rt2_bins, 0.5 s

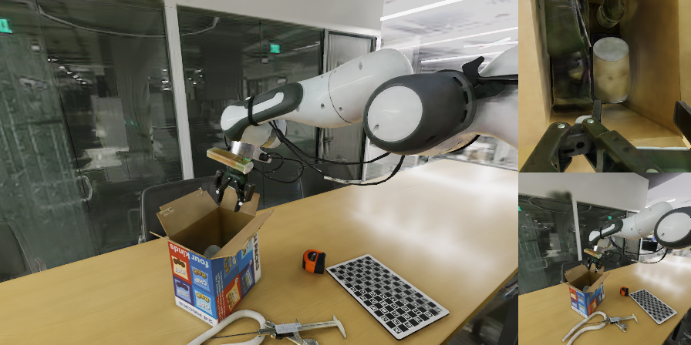R 788 233 267, 3 33 -94, 81 54 22, 71. Camera 62 431 608, 88 -38 -30, -40 -91 -3

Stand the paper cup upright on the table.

0 112 153 90 125 139 128 51
